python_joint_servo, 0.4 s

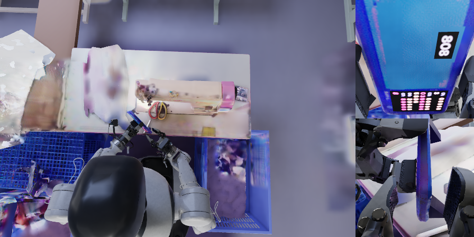R joints -112 -75 72 -106 -84 -32 -24, 297 -9 134, 64 74 20, 77 -61 -21, 45. L joints 106 -62 -64 -121 13 3 -6, 346 50 134, 76 -62 -20, -12 -43 89, 82. Camera 221 -167 1245, 14 1 -99, 4 -100 0
right.servo_j([-1.960, -1.315, 1.265, -1.858, -1.465, -0.558, -0.421])
right.gripper.move(0.045)
left.servo_j([1.846, -1.082, -1.114, -2.113, 0.230, 0.055, -0.111])
left.gripper.move(0.082)

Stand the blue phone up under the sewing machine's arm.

right.servo_j([-1.934, -1.336, 1.252, -1.851, -1.463, -0.553, -0.393])
right.gripper.move(0.046)
left.gripper.move(0.055)
